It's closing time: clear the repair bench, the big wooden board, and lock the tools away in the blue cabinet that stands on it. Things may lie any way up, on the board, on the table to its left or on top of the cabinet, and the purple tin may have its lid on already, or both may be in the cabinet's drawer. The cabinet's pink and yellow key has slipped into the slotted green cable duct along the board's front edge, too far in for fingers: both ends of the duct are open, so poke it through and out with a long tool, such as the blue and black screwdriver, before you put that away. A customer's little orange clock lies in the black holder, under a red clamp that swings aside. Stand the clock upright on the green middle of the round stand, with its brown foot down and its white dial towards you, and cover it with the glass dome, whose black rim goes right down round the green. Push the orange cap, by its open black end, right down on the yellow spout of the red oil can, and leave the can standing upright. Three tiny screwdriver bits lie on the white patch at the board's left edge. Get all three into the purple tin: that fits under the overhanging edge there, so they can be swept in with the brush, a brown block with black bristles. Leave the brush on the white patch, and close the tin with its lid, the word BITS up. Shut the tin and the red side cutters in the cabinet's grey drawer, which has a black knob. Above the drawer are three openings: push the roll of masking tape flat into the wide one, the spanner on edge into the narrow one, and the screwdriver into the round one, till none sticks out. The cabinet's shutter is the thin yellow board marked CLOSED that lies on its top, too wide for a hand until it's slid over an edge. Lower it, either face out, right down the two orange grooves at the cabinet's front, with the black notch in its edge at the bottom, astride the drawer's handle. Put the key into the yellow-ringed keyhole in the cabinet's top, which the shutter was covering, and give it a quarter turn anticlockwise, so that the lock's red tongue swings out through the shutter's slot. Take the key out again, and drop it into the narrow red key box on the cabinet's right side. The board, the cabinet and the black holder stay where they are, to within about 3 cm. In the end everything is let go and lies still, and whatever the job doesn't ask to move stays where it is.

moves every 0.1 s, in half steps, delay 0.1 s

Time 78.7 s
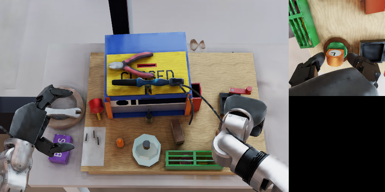C563 R547705332502598482518518597048e557660285 L457684331589541520496463593095e430674258

R494502500500498500460
R494502500500498500460
R496500500500498500461
R496500500500498500467
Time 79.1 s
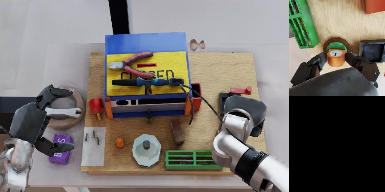C563 R547706332502598482518517597037e557660285 L457684331589541520496463593095e430674258

R496500500500498500467
R496502500500498500467
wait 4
R500490500500492500490
R500478500500486500490
R498482498500472500490
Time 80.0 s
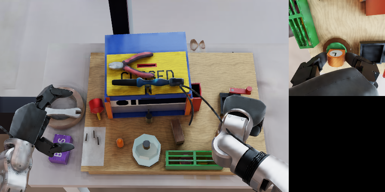C563 R547705332502598482515517597037e558660285 L457684331589541520496463593095e430674258

R496488500500462500490
R496496500500456500490
R494498500502454500490
R496498500502456500490
